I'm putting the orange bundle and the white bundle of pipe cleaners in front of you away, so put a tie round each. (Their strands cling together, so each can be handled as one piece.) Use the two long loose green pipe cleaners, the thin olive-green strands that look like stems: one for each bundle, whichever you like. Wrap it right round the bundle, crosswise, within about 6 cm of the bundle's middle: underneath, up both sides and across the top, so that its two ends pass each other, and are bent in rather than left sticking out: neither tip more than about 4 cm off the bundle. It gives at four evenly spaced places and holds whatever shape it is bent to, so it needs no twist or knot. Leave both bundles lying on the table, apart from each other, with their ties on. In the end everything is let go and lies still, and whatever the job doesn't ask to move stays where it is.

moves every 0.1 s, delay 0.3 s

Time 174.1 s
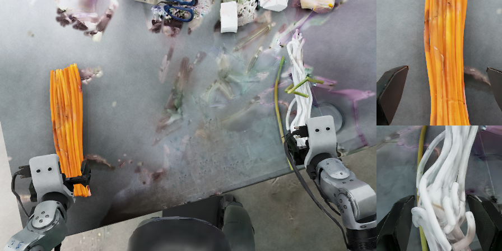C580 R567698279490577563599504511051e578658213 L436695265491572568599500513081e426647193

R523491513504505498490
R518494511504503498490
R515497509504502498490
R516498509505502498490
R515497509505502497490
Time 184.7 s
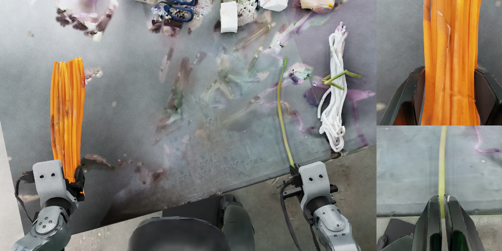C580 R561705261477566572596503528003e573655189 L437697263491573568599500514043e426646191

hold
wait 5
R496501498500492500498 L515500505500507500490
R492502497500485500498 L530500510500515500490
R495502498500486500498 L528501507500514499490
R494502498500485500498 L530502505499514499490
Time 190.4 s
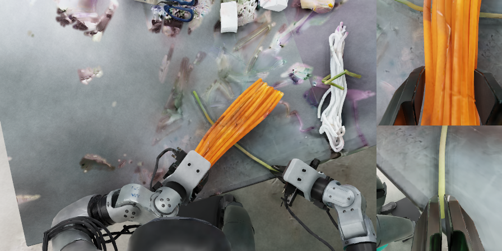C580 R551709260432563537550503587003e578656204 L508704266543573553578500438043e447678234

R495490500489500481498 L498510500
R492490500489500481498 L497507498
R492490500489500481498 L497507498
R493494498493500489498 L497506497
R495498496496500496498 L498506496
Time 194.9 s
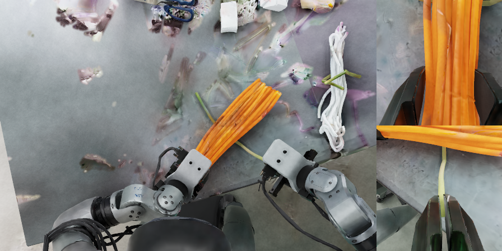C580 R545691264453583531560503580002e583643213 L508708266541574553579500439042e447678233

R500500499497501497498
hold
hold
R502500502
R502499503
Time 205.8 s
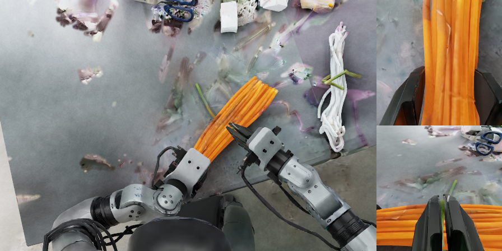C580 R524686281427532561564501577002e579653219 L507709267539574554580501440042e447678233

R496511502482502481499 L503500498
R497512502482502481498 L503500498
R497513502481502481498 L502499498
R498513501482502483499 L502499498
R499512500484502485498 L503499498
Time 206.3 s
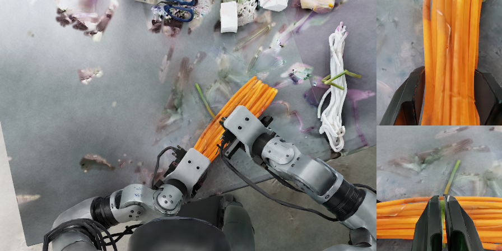C580 R521688285443567548565500576002e576648235 L507709267539574554580501440042e447678233

R500510500486501488499 L502500498
R501510500487501488498 L502500498
R502510500487502487499 L503500498
R502510500487502487499 L503500498
R502508498490501492498 L503499498
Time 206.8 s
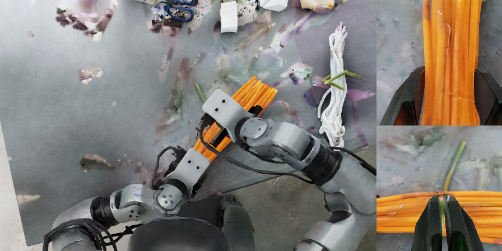C580 R519689286459584534565501576002e567646248 L507709267539574554580501440042e447678233

R504506498495501496498 L503499497
R503504498497501498499 L503499498
R502503499 L503500498
R503503498 L502500498
R503502498 L503499497
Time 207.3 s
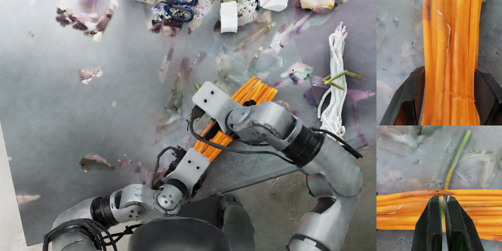C580 R518691287468591525565502576002e560644254 L507709267539574554580501440042e447678233

R502502498 L503499498
R502502498 L503500498
R502502498 L502500498
R502502498 L503499498
R502501498 L503499498
R502501498 L503500498
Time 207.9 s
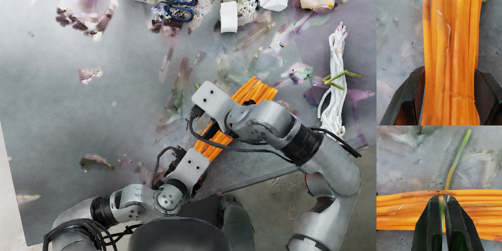C580 R518691287469592524565503576002e560644255 L507709267539574554580501440042e447678233

R502501498 L503499498
R502501499 L503499498
R503501500 L503499497
R502501500 L503499498
R502501500 L503500498
R503500501 L502500498
R503500501 L503500498
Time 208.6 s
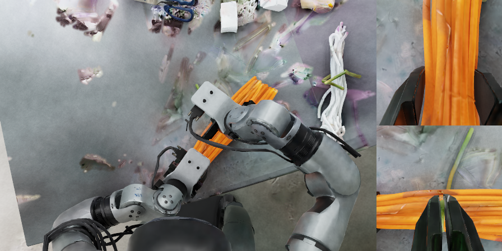C580 R517691286468592522565504576002e559644255 L507709267539574554580501440042e447678233

R499504503501501499509 L503499498
R495508505 L503499498
R494513506 L503500498
R495512508 L503500498
R494510509503500502500e497500501 L503499498
R491508510504500503500e497499501 L503499498
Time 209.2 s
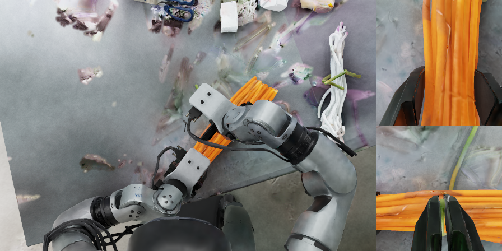C580 R517694286470593521565504576003e558645255 L507709267539574554580501440042e447678233

R492504510504500503500 L503499498
R494500508504500502500 L503500498
R496497506503500501514 L503499498
R496496505503500501512 L503500498
R497496505503500501507 L503499498
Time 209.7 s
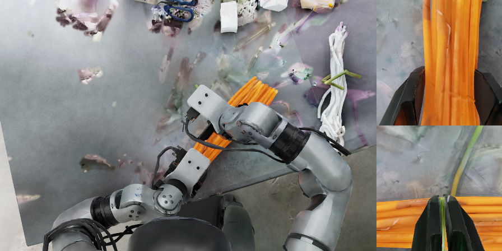C580 R516700287470593521566504575003e557646256 L507709267539574554580501440042e447678233

R497496505503500502500 L503499498
R497496505 L503499498
R498496504 L503499498
R495486505503508503500 L503500498
R493476507505516504500 L503499498
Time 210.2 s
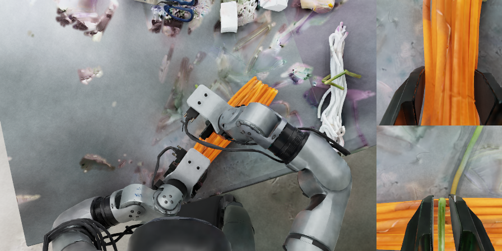C580 R516700287471593522566503575013e557647256 L507709267539574554580501440042e447678233

R488478514504520506517 L503499498
R486486520503519507517 L503499498
R490494521503515505510 L502499498
R491497519503512505500 L502500498
R492498517503509504500 L503500498
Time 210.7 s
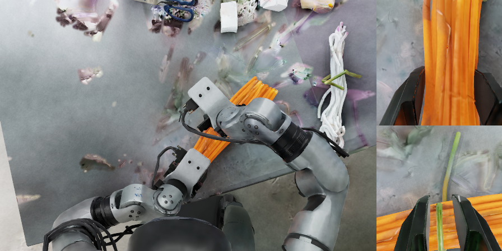C580 R515695292475591533579500561028e556648256 L507709267539574554580501440042e447678233

R492499516503507503500 L502500498
R495498515503506502500e489506501 L502499498
R495498512502505502500e490506501 L503499498
R495498510502504502500 L502500498
R498498511502505501500 L502500498
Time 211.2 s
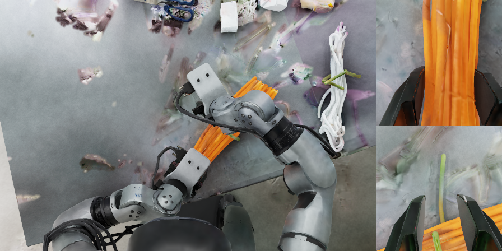C580 R512696298477589539587501549029e551649257 L507709267539574554580501440042e447678233

R495499510502504502500 L503500498
R495498509503504502500 L502500498
R495497507503502502500 L502499498
R495496504 L503499498
R496497502 L502500498
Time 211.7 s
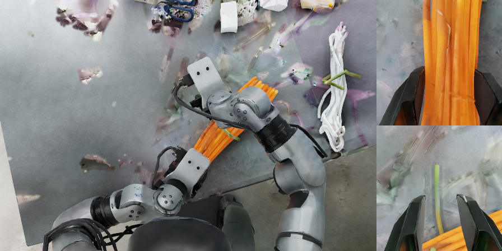C580 R512697301479589541590501543029e549651257 L507709267539574554580501440042e447678233

R496497502 L502500498
R496497502 L503500498
R496497502 L502500498
R496497501 L503499498
R497497501 L503499498
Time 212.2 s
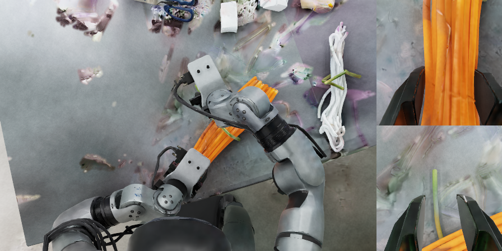C580 R512697302479588543591501542029e548651257 L507709267539574554580501440042e447678233

R498498500 L502500498
R498499500 L502500498
R498499500 L503499498
L503499498
L503500498
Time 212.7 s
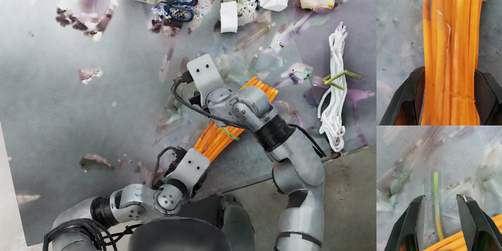C580 R511696303479588543591501542029e548651257 L507709267539574554580501440042e447678233

L502499498
L503499498
R498509503500500500490 L503499498
R495518506500500500490 L502500498
R496525509500501499494 L502500498
R499527511 L503499498
R499527511 L503499498
R501527511501502498500 L502500498
R502518508 L503499498
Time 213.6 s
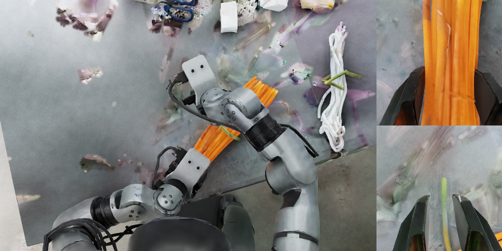C580 R508702304477587543590503542021e545652258 L507709267539574554580501440042e447678233

R505509505 L503499498
R506505501500500497479 L502500498
R505505499499500497479 L503500498
R504505498499500498491 L503499498
R502505497 L503499498
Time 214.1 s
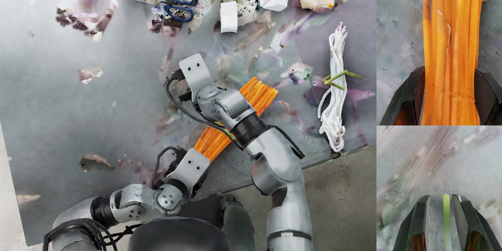C580 R507708308478587545591503541010e539653258 L507709267539574554580501440042e447678233

R502504497 L503500498
R503504498 L503500498
R501495497505498502498 L502500498
R501485496512496505498 L503499498
R498478494516494508498 L503499498
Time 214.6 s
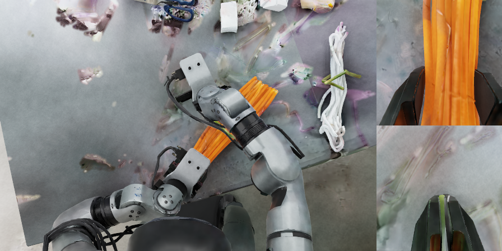C580 R507708308478587545591502541003e541653257 L507709267539574554580501440042e447678233

R491474494518492511498 L502500498
R493473497519493512498 L502500498
R495472498520493512498 L502499498
R496473498521494512498 L502499498
R498473498521494512498 L502500498
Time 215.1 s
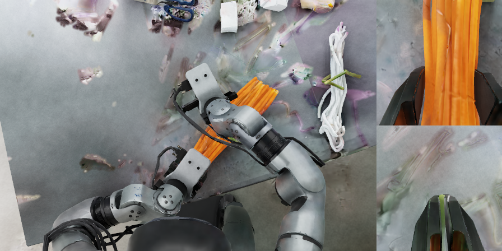C580 R509705305468576557588502547003e551658253 L507709267540574554580501440042e447678233

R499473497521494513498 L502500498
R500473496520494513498 L502500499
R501474496521494513498 L502499499
R502476495520494513498 L502499498
R503476493520493514498 L502500498
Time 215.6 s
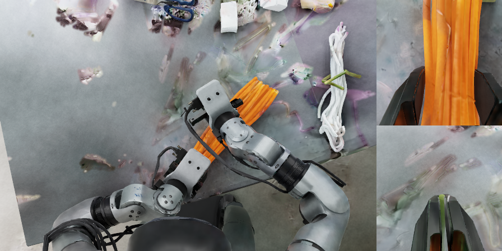C580 R509698302452553570584503555003e562662243 L507709267540574554580501440042e447678233

R504476493520493514498 L502500499
R505477493520494514498 L502500499
R507479493520494514498
R505482496514496510498
R503486500509498506498
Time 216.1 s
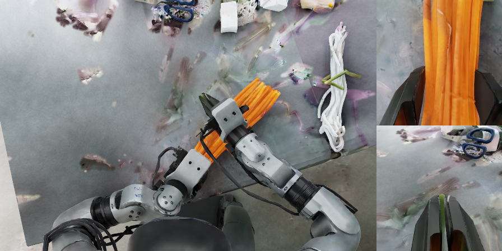C580 R511693298439524575578503562003e567665233 L507708267540574554579502439042e447678233

R502489502504500503514e499503496
R502490503504501502514
R502492503503501501511
R501497501
R501498500
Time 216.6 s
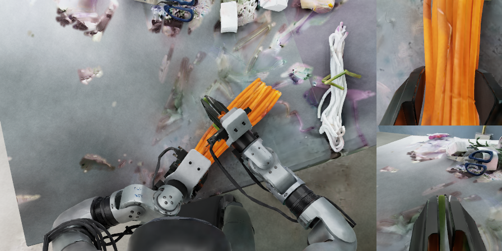C580 R512689297434506575575502566013e566668229 L507709267540574554579501439042e447678233

R501498500
hold
hold
hold
hold
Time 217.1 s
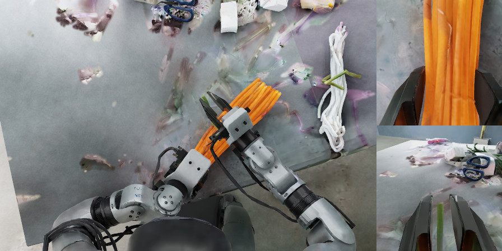C580 R512689297434505575575501566015e566668229 L507709267540574554579501439042e447678233

hold
R500502500494500495500
R499504501488500489500
R498505501483500486500
R496507499481499486500
R497509498480499485500
R497509497480500485500
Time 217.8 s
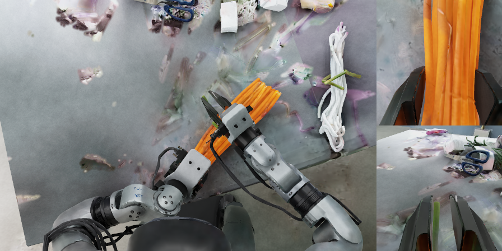C580 R513688298435519574575499566015e568664232 L507709267540574554579501439042e447678233

R499510497480500485500
R500510497480500485500
R501509498480500484500
R502510498480501484500
R503511498479501484500
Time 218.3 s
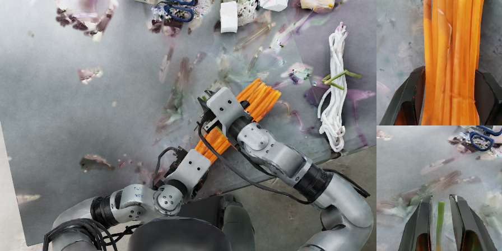C580 R511689298441549564574500568015e569657241 L507709267540574554579501439042e447678233

R504511498479501484500
R504509498480501484500
R503508499481502484500
R504508499480502484500
R505507499480502483500
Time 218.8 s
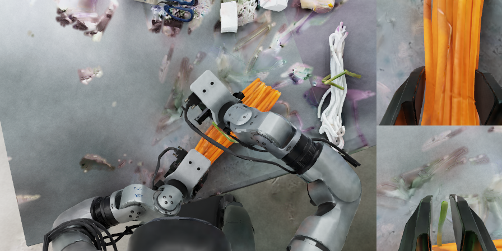C580 R510690298455576547572501569015e560649252 L507709267540574554579501439042e447678233

R506506499486502489500
R508505500493502494500
R507502502499502498500
R502498502
R502498503
